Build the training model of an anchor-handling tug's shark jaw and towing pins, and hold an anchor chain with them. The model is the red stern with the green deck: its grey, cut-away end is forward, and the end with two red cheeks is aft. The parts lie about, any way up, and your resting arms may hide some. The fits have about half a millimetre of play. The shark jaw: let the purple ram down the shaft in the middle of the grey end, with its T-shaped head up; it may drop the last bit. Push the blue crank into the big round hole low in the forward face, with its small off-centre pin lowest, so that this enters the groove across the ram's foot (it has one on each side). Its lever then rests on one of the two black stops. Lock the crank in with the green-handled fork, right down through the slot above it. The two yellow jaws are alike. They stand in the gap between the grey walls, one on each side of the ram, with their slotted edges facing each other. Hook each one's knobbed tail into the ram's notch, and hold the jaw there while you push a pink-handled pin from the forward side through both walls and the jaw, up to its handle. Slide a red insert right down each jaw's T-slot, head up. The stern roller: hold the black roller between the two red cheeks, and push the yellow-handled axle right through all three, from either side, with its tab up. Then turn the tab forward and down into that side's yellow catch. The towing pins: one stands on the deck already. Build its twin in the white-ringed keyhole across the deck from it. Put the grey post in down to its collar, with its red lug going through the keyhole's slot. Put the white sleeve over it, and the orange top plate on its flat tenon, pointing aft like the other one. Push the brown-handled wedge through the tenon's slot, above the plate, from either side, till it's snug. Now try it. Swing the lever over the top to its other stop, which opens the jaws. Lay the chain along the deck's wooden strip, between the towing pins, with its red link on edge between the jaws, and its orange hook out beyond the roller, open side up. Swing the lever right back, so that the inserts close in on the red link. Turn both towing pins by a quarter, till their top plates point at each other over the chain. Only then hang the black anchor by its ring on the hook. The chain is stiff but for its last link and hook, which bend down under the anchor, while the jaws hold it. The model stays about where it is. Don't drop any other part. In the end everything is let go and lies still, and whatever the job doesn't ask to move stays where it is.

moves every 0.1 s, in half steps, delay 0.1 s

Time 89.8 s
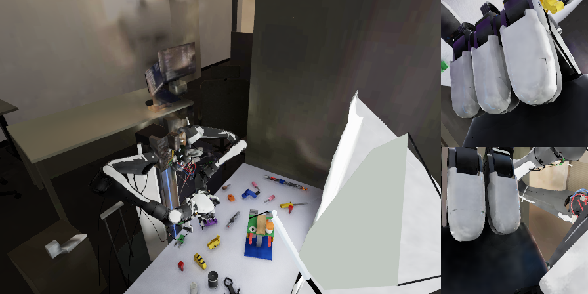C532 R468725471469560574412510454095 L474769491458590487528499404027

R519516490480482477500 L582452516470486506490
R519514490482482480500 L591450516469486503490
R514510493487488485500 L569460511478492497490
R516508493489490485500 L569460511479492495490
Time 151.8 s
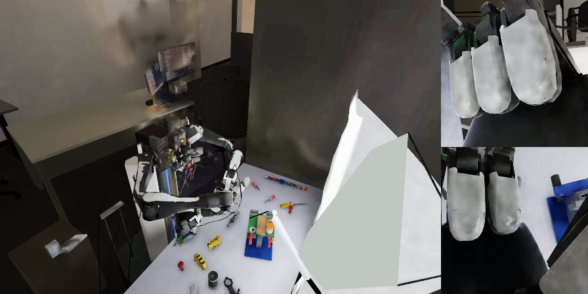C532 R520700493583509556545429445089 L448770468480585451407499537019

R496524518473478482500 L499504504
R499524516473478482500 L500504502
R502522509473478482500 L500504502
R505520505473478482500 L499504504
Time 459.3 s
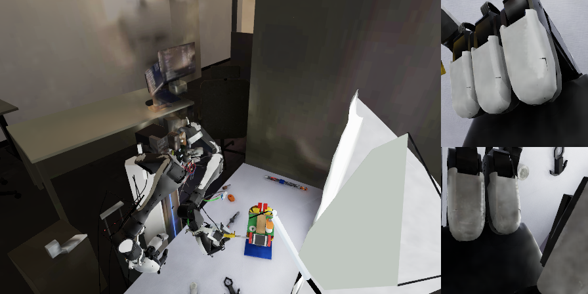C532 R439726423575517564502403524053 L507737444578523558494595470015

R506498493498506502500
R503500497
hold
hold
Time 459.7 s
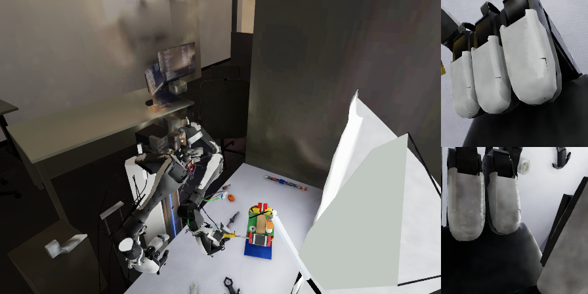C532 R440726422577519561504403525053 L507737444578523558494595470015

hold
L507500497
L515500497
L519500496
L524500495
L526500495
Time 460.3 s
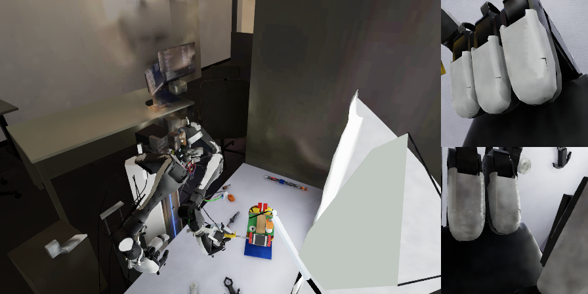C532 R440726422577519560504403525053 L508737444578523558494595470015

L526500495
L528498496
L528498496
L528498496
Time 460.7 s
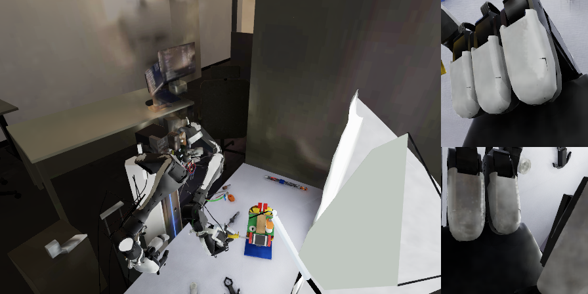C532 R440726422577519560504403525053 L512737443578523558494595470015

L526498495
L526498495
L526498495
L519498496
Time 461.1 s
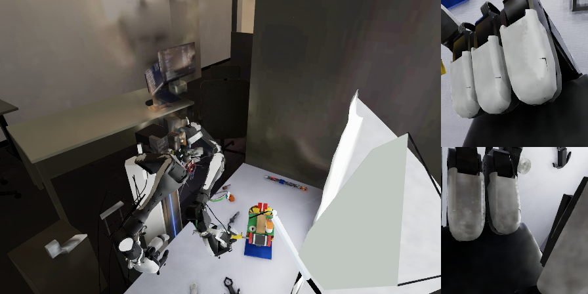C532 R440726422577519560504403525053 L515737442578523558494595470015

L517498496
L519498496
L515498497
L515498497
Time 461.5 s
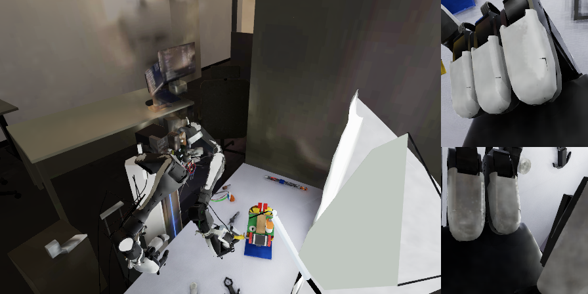C532 R440726422577519560504403525053 L518738442578523558494595470015

L515498497
L515498497
L515498497
L513498497
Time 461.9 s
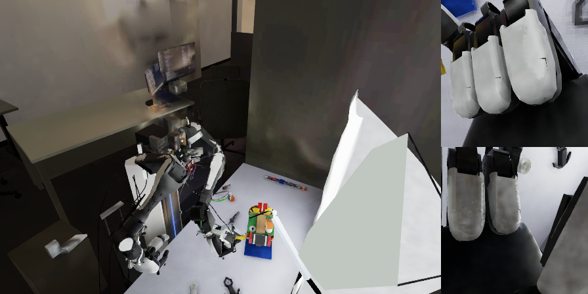C532 R440726422577519560504403525053 L519738442578523558494595470015

L509498498
L506496499
L506498499
L506498499
L504498499
L504498499
L504498499
L504498499
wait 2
L509498498
L513498499
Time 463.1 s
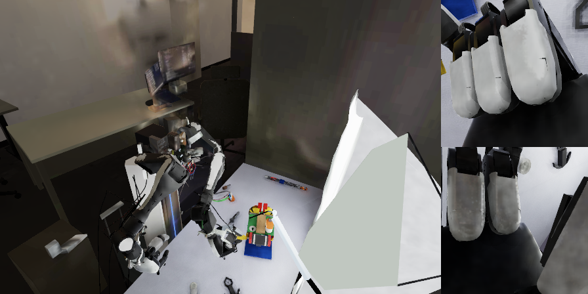C532 R440726422577519560504403525053 L520738441578523558494595470015

L515498497
L515498497
L515498497
L515498499
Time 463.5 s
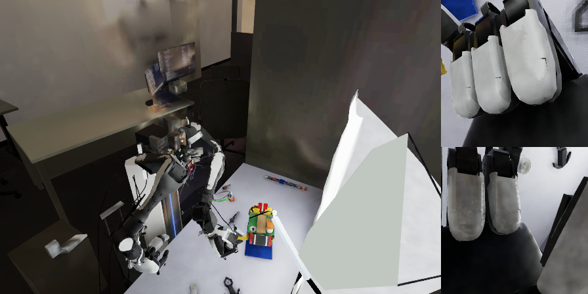C532 R440726422577519560504403525053 L521737441578524558493595470015

L515498499
L512498501
L512498501
L512498501
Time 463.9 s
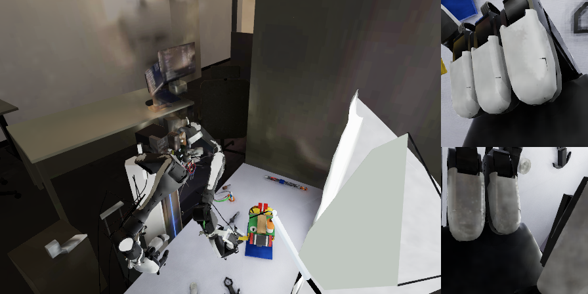C532 R440726422577519560504403525053 L522738441578524558493595470015

L512498503
L512498503
L510498502
L510498502
L506498501
L495498503
L495498503
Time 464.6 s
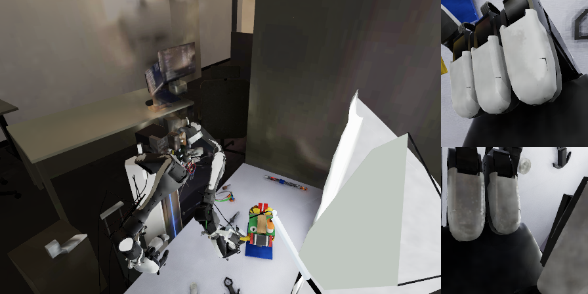C532 R440726422577519560504403525053 L524738440578524557493595469015

L495498503
L496498501
L496498501
L496498501
L496500501
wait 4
L497500497500498502490
L495500493
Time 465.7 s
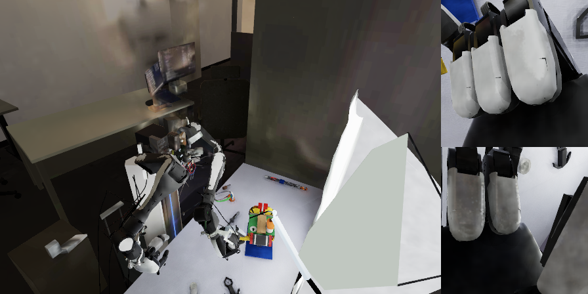C532 R440726422577519560504403525053 L524738440578523557494595470015

L497500493
L500500492498498502490
L502500492491498502490
L505500495483498502490
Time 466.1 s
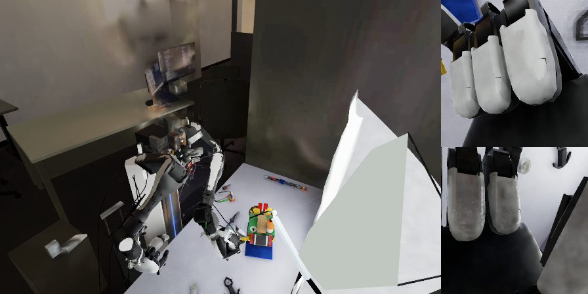C532 R440726422577519560504403525053 L524738440577523559494595470015

L507502497472500506490
L508504500468502507490
L508504500463504508490
L508504500461504508490
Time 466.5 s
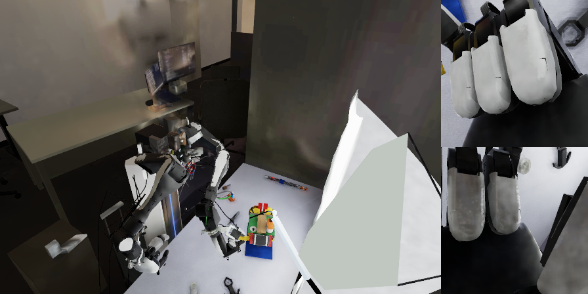C532 R440726422577519560504403525053 L523737440575534557493589456015

L508504500461504508490
L508504500462504506490
L508504500462506506490
L508504500464506506490
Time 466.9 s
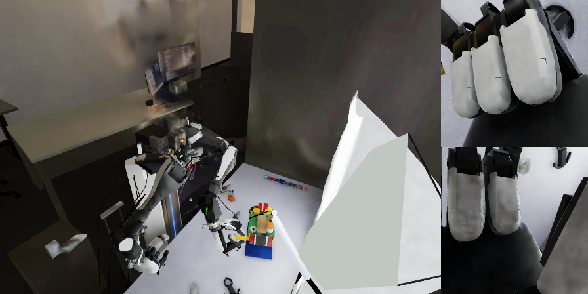C532 R440726422577519560504403525053 L523737440573551546490574434015

L508504500464506506490
L506504499462506506490
L504504499462506506490
L504504499464508504490
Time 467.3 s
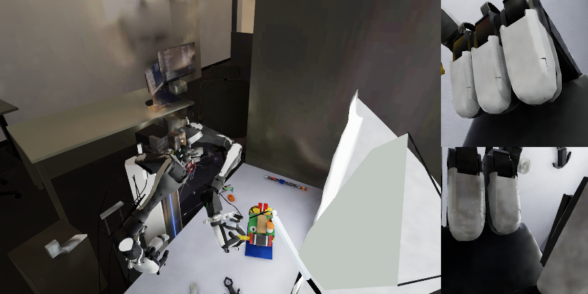C532 R440726422577519560504403525053 L524737441570566528487551415015

L504504499464508504490
L504504499464506504490
L504504501465506502490
L502504500465508502490
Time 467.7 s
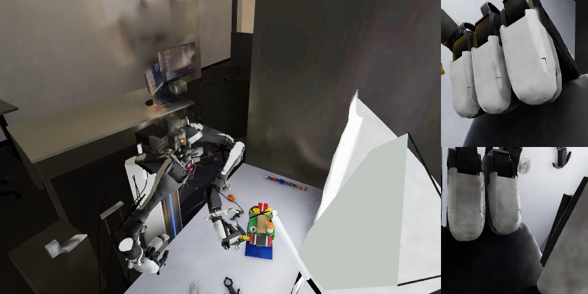C532 R440726422577519560504403525053 L524737441566574510486525404015

L502506500467508503490
L502506500467508501490
L504504501469506499490
L502506502472506498490
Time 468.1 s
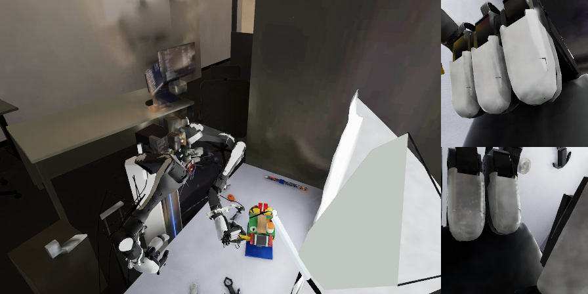C532 R440726422577519560504403525053 L524737441563577491486501401015

L496506501480506498490
L490506500490506498490
L488508499496506499490
L490508500
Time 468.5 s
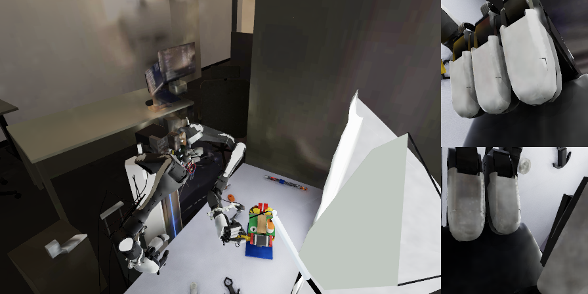C532 R440726422577519560504403525053 L524737441562575477484483403015

L492508498
L492508498505504497490
L492508500
L494508501
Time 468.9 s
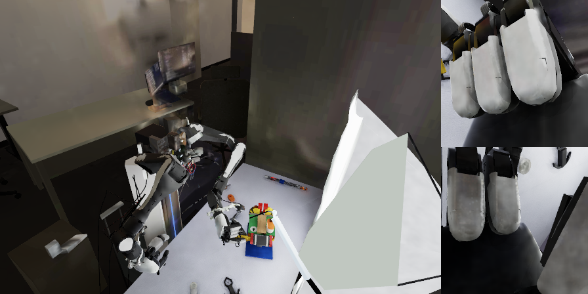C532 R440726422577519560504403525053 L524737441562575476484483403015

L496506499
L496506499
L496504499
L498504500
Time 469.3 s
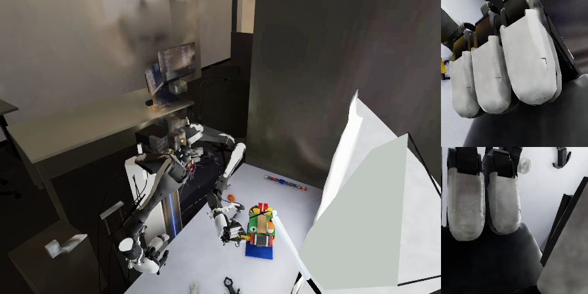C532 R440726422577519560504403525053 L524737441563574477484483403015

L498504500
hold
L496502501
L496502501
L498502500
hold
L500502500500500502522
L498502500500500502522
L498502500500500502515
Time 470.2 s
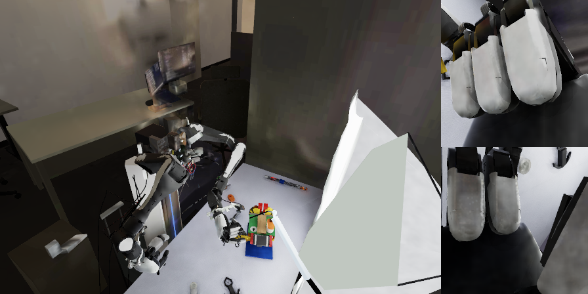C532 R440726422577519560504403525053 L524737441563574476482484403019

L503500503500498502511
L505498503500498500507
L505498503500498500506
L504500501500498500505
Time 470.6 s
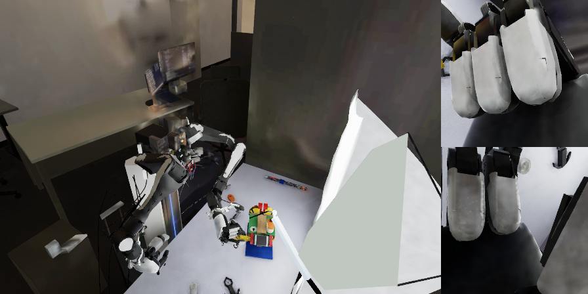C532 R440726422577519560504403525053 L523737440562575476482484403028

hold
L502490502
L503480505498498500500
L495472503
